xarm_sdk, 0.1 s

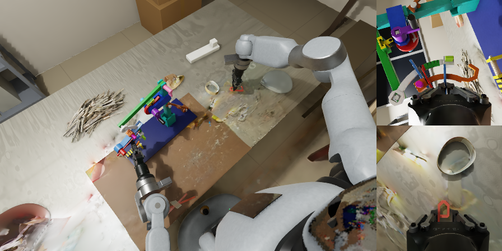R 565 -464 43, -1 -1 -100, 87 -50 0, 25. L 523 161 179, 98 -15 -11, -6 27 -96, 5. Camera 138 129 960, 36 -24 -90, -55 -83 0
right.set_servo_cartesian([564.5, -464.0, 42.9, -179.8, 0.5, 59.9])
right.set_gripper_position(213)
left.set_servo_cartesian([522.8, 160.6, 178.7, -96.4, 14.7, -100.3])
left.set_gripper_position(42)

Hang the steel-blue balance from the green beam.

right.set_servo_cartesian([564.4, -464.2, 42.9, -179.8, 0.4, 59.9])
right.set_gripper_position(0)
left.set_servo_cartesian([525.9, 161.3, 178.3, -96.5, 14.7, -100.3])
left.set_gripper_position(0)
